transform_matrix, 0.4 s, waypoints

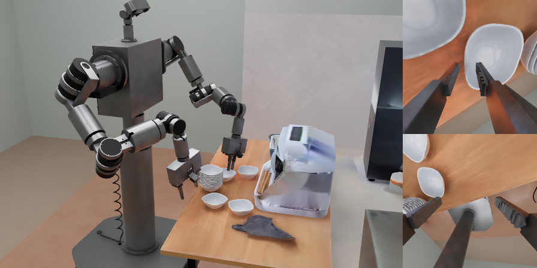R 383 -281 138, 5 23 -97, -33 -92 -23, 78. L 421 175 44, -8 -27 -96, -35 -89 28, 23. Camera 937 -1682 922, -32 88 -34, 94 34 0
right matrix: 0.943 -0.330 0.052 0.383 -0.333 -0.916 0.226 -0.281 -0.027 -0.230 -0.973 0.138; gripper: 0.078
left matrix: 0.934 -0.347 -0.083 0.421 -0.356 -0.893 -0.273 0.175 0.021 0.285 -0.958 0.044; gripper: 0.023

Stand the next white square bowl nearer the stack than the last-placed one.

right matrix: 0.943 -0.330 0.052 0.383 -0.333 -0.916 0.225 -0.281 -0.027 -0.230 -0.973 0.138
left matrix: 0.933 -0.350 -0.082 0.422 -0.359 -0.894 -0.268 0.179 0.020 0.280 -0.960 0.065; gripper: 0.078
